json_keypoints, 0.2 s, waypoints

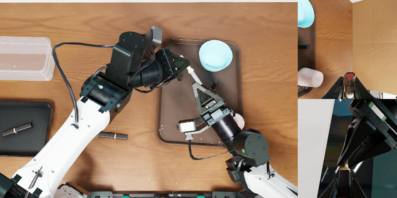R 281 -79 286, 76 58 29, -44 12 89, 14. L 332 -48 309, 38 -84 -38, -4 -43 90, 9. Camera 26 42 908, 34 0 -94, 0 -100 0
{"right": {"points": [189.8, -148.5, 250.7, 288.6, -81.4, 270.9, 273.8, -77.2, 301.0]}, "left": {"points": [285.6, 53.1, 355.1, 331.1, -53.9, 322.2, 332.2, -41.4, 295.9]}}

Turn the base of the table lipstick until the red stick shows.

{"right": {"points": [189.6, -148.3, 250.8, 291.6, -82.3, 264.7, 270.8, -76.3, 307.2]}, "left": {"points": [285.7, 53.0, 355.1, 331.3, -52.4, 318.8, 332.1, -43.1, 299.2]}}
